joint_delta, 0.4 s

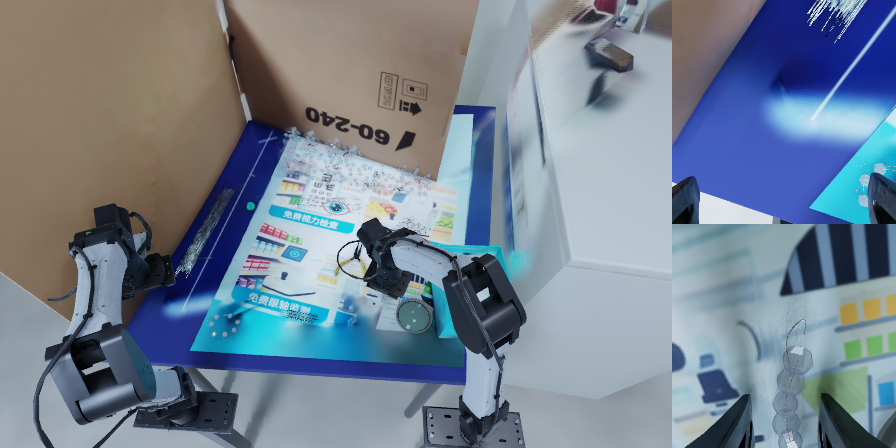R joints 34 112 74 -49 5 57, 309 -123 16, 9 -4 -100, -40 -92 0, 34. L joints 24 76 63 -68 0 0, 225 413 134, 14 7 -99, 41 -91 0, 84. Camera -154 -13 972, 57 2 -82, 6 -100 1

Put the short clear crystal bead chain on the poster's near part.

R500500500500503500494 L500500500500500500501
